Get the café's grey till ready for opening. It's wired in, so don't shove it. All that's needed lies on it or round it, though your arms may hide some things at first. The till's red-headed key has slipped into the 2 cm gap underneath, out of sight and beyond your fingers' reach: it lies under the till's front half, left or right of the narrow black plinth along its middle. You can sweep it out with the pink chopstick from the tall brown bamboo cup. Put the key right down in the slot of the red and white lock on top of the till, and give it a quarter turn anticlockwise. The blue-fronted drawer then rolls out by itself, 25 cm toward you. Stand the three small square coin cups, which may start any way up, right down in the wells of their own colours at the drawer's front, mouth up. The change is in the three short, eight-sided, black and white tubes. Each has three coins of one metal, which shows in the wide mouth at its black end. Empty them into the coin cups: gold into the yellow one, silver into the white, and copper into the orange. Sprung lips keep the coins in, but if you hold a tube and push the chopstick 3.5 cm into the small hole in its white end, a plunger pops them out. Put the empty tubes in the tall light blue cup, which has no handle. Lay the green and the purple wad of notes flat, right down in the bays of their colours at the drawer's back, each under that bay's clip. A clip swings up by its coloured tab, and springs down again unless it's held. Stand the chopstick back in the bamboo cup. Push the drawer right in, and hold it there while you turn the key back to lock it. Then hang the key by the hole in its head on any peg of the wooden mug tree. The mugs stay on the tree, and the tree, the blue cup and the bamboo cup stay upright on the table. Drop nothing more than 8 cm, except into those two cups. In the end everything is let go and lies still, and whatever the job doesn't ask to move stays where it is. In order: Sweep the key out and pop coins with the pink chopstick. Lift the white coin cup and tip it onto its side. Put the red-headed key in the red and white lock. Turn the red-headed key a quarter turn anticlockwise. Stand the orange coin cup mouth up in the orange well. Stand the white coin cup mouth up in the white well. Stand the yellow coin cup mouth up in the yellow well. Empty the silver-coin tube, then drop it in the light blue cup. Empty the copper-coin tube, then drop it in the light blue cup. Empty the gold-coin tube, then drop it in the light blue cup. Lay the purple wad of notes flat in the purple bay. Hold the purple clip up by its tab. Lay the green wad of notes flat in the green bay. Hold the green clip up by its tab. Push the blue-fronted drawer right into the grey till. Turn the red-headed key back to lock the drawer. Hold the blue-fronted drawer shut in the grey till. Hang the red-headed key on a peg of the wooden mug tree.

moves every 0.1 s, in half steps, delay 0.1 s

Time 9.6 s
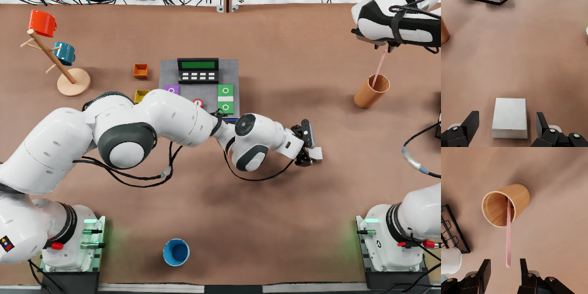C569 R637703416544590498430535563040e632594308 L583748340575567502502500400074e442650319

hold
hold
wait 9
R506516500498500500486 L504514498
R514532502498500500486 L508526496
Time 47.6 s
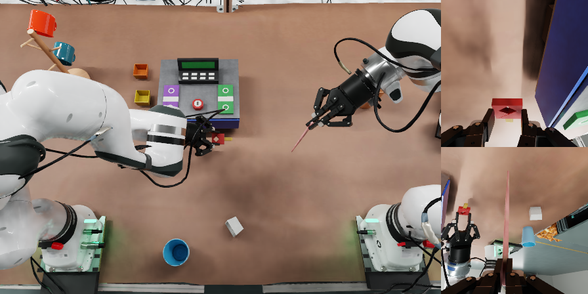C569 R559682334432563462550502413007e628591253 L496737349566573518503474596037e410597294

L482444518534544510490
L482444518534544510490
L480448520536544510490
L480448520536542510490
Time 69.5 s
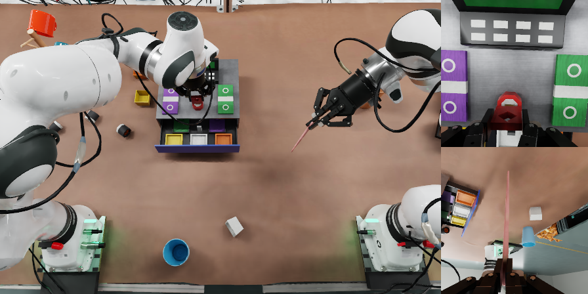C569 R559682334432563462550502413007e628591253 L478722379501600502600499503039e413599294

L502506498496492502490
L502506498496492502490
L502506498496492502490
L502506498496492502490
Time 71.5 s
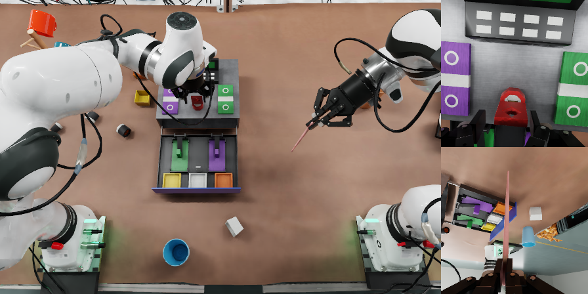C569 R559682334432563462550502413007e628591253 L477722377500600499600500508060e414599294

L508500510
L504500506
hold
hold
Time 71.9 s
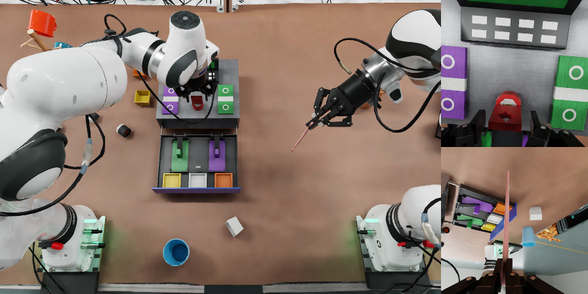C569 R559682334432563462550502413007e628591253 L478723379500600500600500507060e416600294

L496472500
L496448498
L498426498
L496410494
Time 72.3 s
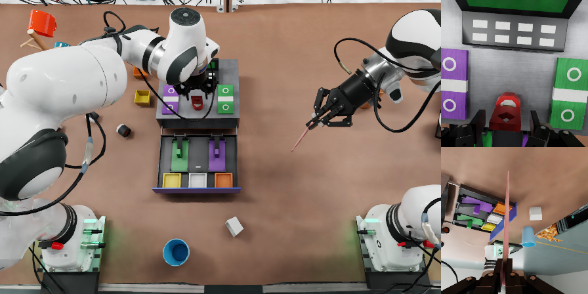C569 R559682334432563462550502413007e628591253 L479720380500600500600500507060e415600294

L470420508498502500500
L442434526494502500500
L422452542492502502500
L412470552492504502515
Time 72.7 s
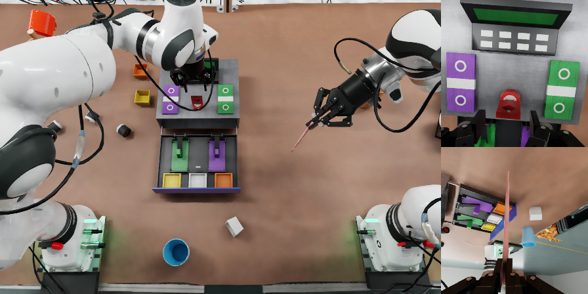C569 R559682334432563462550502413007e628591253 L477711383501600497600500507060e412598294

L412482556492504500515
L418488556492504500514
L422498556492502500500
L428506558492502498500
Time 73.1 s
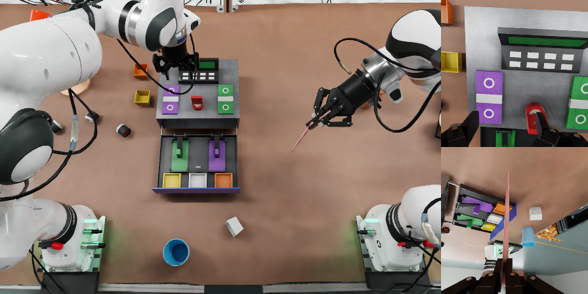C569 R559682334432563462550502413007e628591253 L463708391500600493600501504074e410598298

L430514560492502500500
L430522562494502500500
L432528564494500502500e510526550
L432530564494500502500
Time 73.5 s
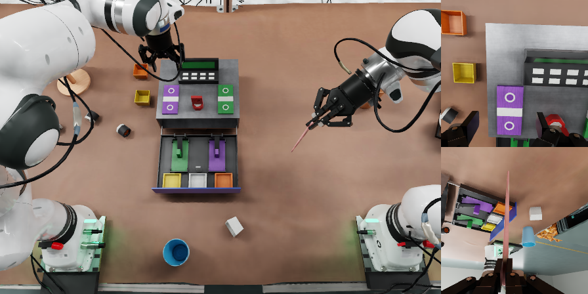C569 R559682334432563462550502413007e628591253 L452709400501599489600500503074e410600303

L434534564492500502500
L436538564492502500500
L438540564494502500500
L440546562494500500500
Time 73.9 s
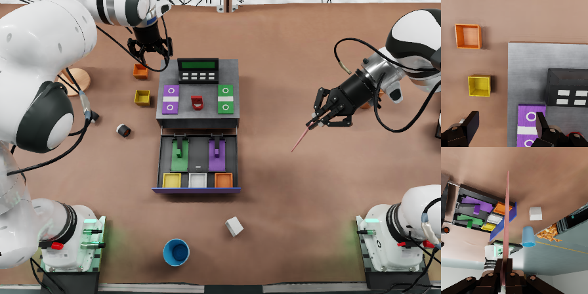C569 R559682334432563462550502413007e628591253 L441714409500599486600500502074e411604310

L442550560492500500500
L442552558492500500500
L442558558492500500500
L444562556494500500500
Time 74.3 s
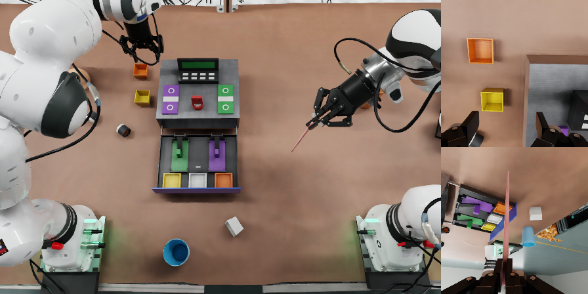C569 R559682334432563462550502413007e628591253 L431720417500598482600500501074e413611319

L446564554494500500500
L450570550492500500500
L454574548492500500500
L460572544492500500500
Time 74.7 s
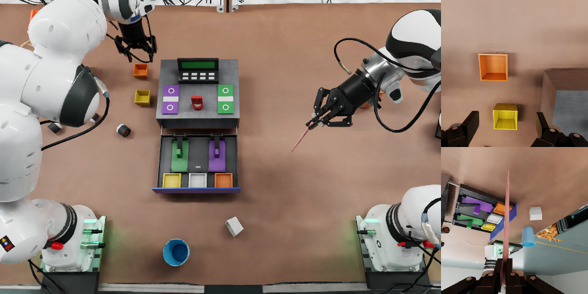C569 R559682334432563462550502413007e628591253 L423730424500598479600500500074e414619327

L470556536
L478548528
L484540524498500498500e478530534
L486534518e478524530
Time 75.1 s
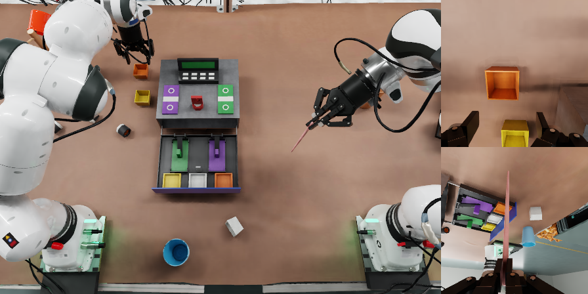C569 R559682334432563462550502413007e628591253 L418740428499597476600501499074e413627334

L486530518498498498500
L482526518
L482522518
L486520516498498500500
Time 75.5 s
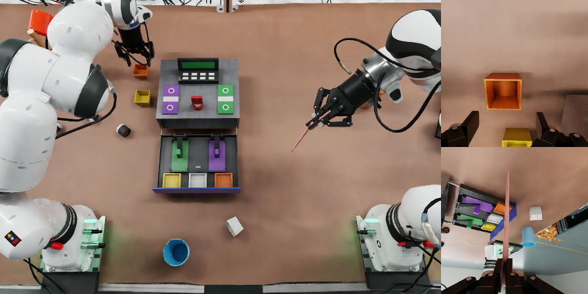C569 R559682334432563462550502413007e628591253 L417745430499597475600500498074e412630338

L488518514
L488518514
L486516512
L488510510
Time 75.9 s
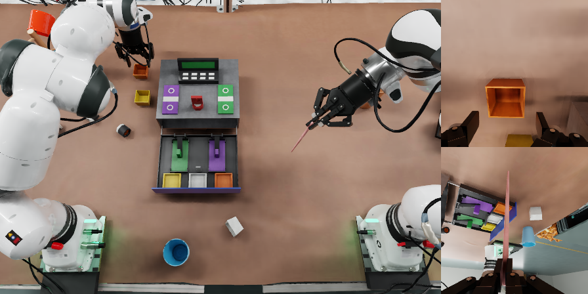C569 R559682334432563462550502413007e628591253 L416748431498597474600501498074e412633339

L492506508
L494500506
L496498504
L496498504
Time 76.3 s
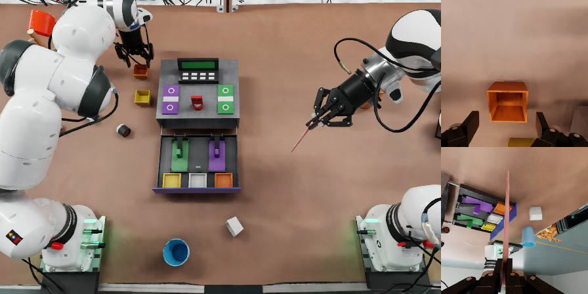C569 R559682334432563462550502413007e628591253 L415749432498597474600501498074e411634340

L494498504
L494498504
L496498502
L498496500
L500496498
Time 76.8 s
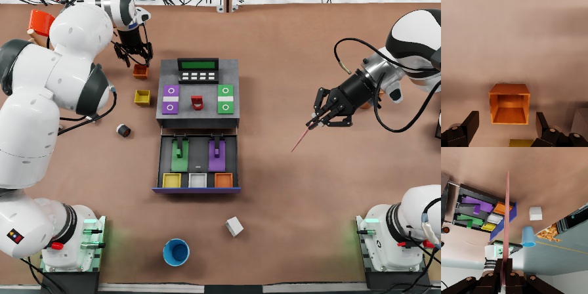C569 R559682334432563462550502413007e628591253 L415749432500597474600500499074e410634341

L502496496
L500496496
L498496496
L498496496
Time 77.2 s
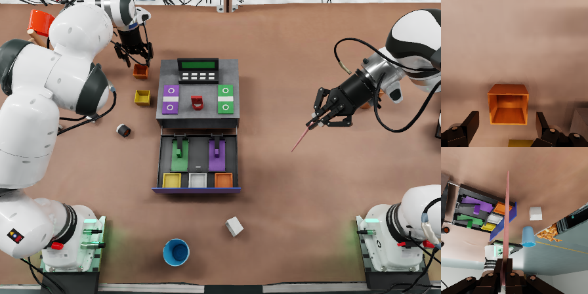C569 R559682334432563462550502413007e628591253 L415749432500597474600499499074e410634341

L498496496
L498496496
L498496496
L496496496
L498498496
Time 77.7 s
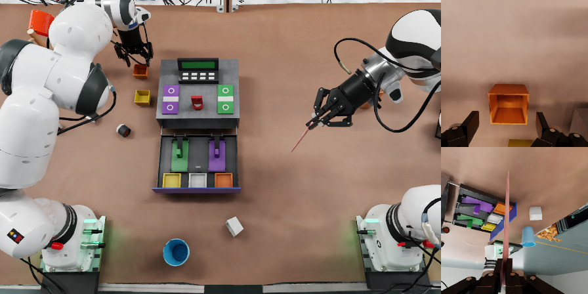C569 R559682334432563462550502413007e628591253 L415749433500597474600500500074e410634341

L498500496
L500500496
L500500496
L500500496
L498500496
hold
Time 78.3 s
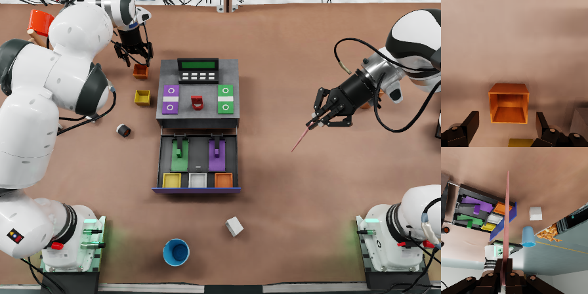C569 R559682334432563462550502413007e628591253 L415749432500597474600500499074e410634341

hold
hold
hold
hold
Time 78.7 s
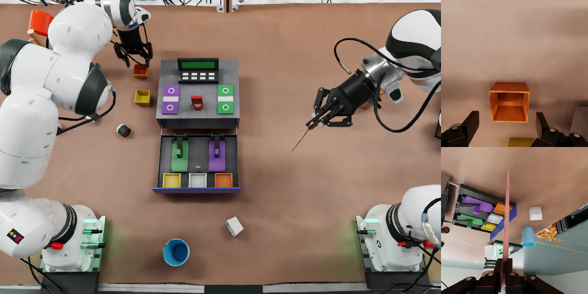C569 R559682334432563462550502413007e628591253 L415748432500596474600500500074e410633341

hold
L500514500
L500522498
L502530498
L502532502
L502528506
L502528510
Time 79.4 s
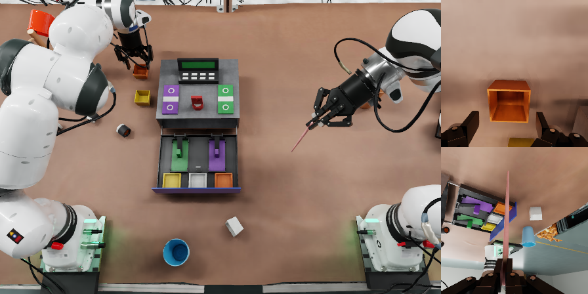C569 R559682334432563462550502413007e628591253 L415750430500596473600500500074e410633340

L502530510
L502534512
L500538512
L500534514
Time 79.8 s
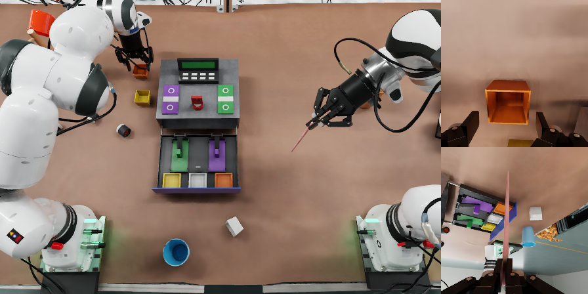C569 R559682334432563462550502413007e628591253 L415752429500596473600500500074e410634340

L500530514
L500524516
L502520516
L502520516
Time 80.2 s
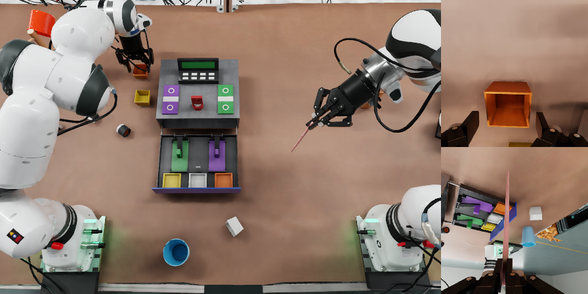C569 R559682334432563462550502413007e628591253 L415753429499596473600501500074e411634341

L502520516
L502518514
L504514512
L506508512
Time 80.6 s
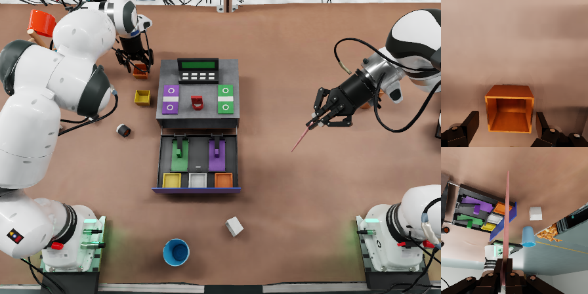C569 R559682334432563462550502413007e628591253 L414755430498596474600501499074e411635341

L506502510
L506500508
L502498504
L498498502
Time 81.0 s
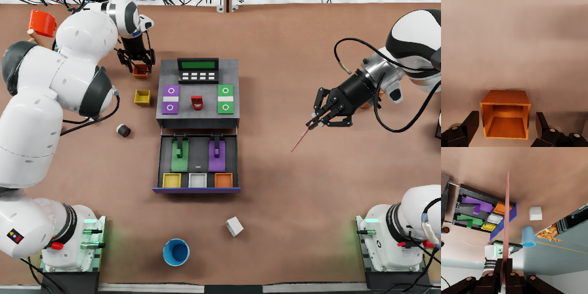C569 R559682334432563462550502413007e628591253 L415756431499597474600501499074e411637342

L496498500
L496498498
L498498496
L500498496
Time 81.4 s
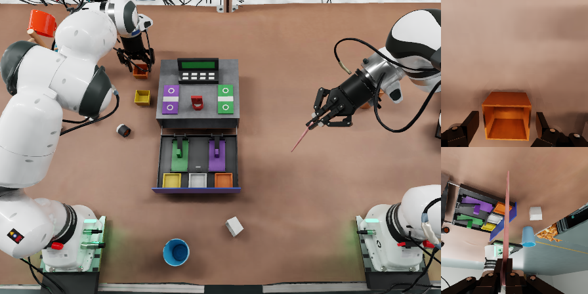C569 R559682334432563462550502413007e628591253 L415756432500597475600500499074e411637342

L500498496
L500498496
hold
L500498498500502500460
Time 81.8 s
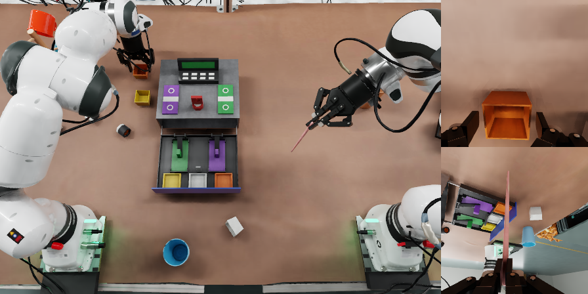C569 R559682334432563462550502413007e628591253 L415756431500597474600500499074e411637342

L500498498500502500460
L500498498500502500460
L500498498500500500460
L500500498500500500460
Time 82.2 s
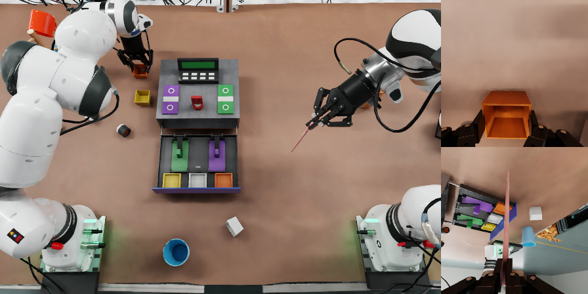C569 R559682334432563462550502413007e628591253 L415756431500597474600500499056e411637342

L500500498500500500460
L500500498500500500460
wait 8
L506460490
L512420482
L528384460
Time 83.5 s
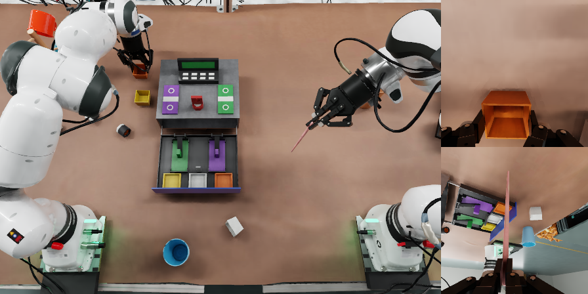C569 R559682334432563462550502413007e628591253 L415755431500597474600500498056e411635341

L540358436
L552358410
L554368390
L558386376
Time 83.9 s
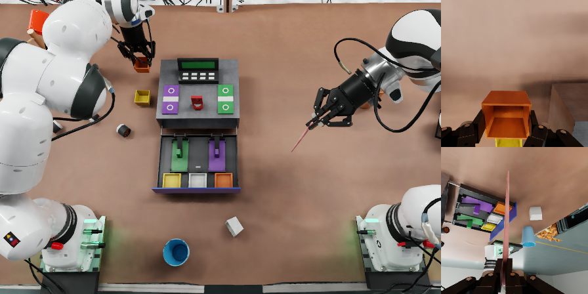C569 R559682334432563462550502413007e628591253 L423737426502597474600498497056e412625333

L558402368500496506490
L550422378500496506490
L542438392500498506490e460416418
L534450408502498506490e456428430
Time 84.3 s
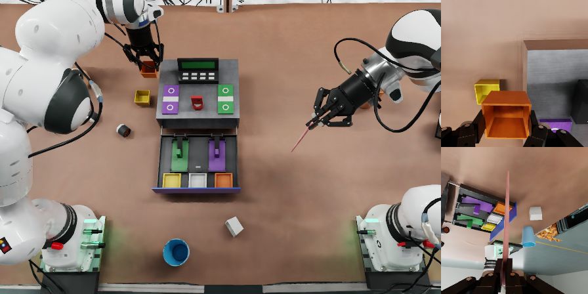C569 R559682334432563462550502413007e628591253 L435723409502596473600498498056e412611320

L520464436504498504490
L524468440506498504490
L530468438508498504490
L540464428508498504490
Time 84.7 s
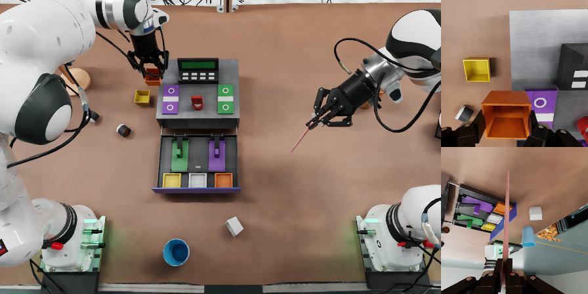C569 R559682334432563462550502413007e628591253 L440719398502596471600498498056e409604313

L534468442508498504490
L534468438508498504490
L534470436508498504490
L540470430508498504490
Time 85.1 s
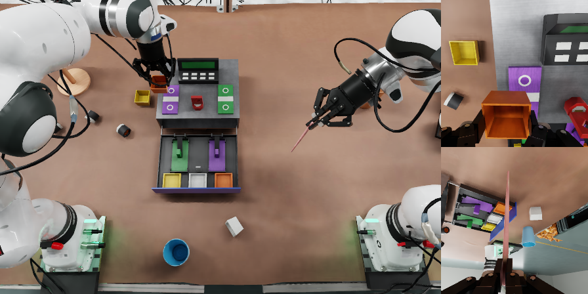C569 R559682334432563462550502413007e628591253 L447716388502596471600498499056e407600307

L532474444508500504490
L534474442508500504490
L536476440508500504490
L542476432508498504490
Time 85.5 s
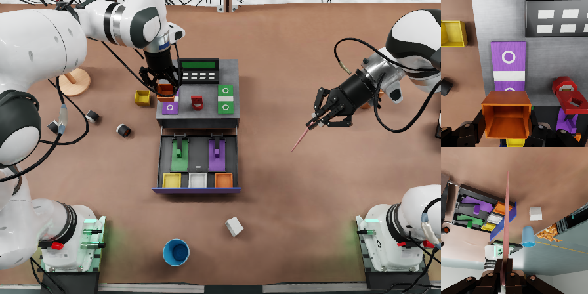C569 R559682334432563462550502413007e628591253 L454714378501596471600498499056e404597302

L532478446510498504490
L534480444510498502490
L536482440510498502490
L542482432510498502490
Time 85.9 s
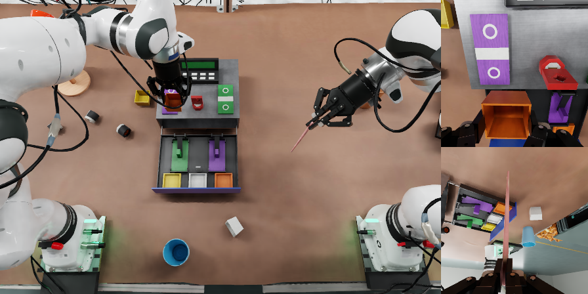C569 R559682334432563462550502413007e628591253 L461713368501596470600499499056e402595298

L532482448510500502490
L536484446510500502490
L536488444510498502490
L544490436510498502490
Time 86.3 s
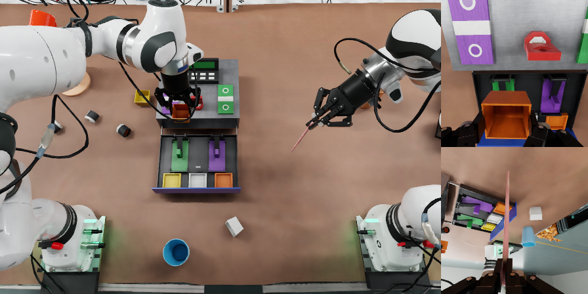C569 R559682334432563462550502413007e628591253 L468713358501595470600499499056e401593295

L534490448510498502490
L538492446510498502490
L540494444510498500490
L546496436510498500490
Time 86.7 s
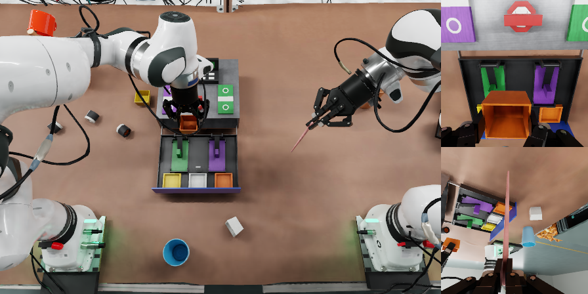C569 R559682334432563462550502413007e628591253 L474714349500596471600500499056e401593293

L538494450510498500490
L542498446508498498490
L544502444508496498490
L552508436508496498490
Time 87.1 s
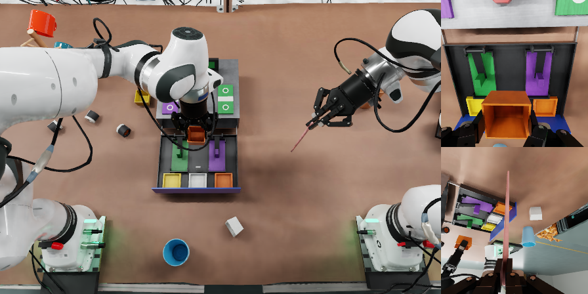C569 R559682334432563462550502413007e628591253 L480716339499596472600501498056e401593291

L544504446506496498490
L548512444506496496490
L552520444504494496490
L558528440504494496490
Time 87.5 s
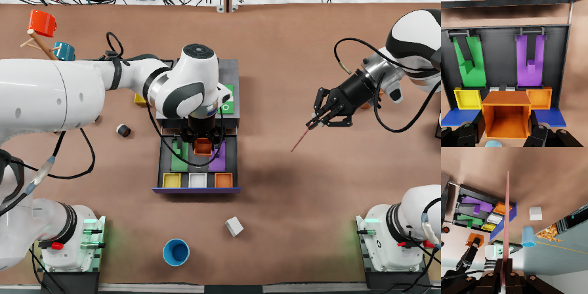C569 R559682334432563462550502413007e628591253 L486718330498596473600501497056e403593289

L550526452504494498490
L552538456506494498490
L554548456506494498490
L556558450504494498490
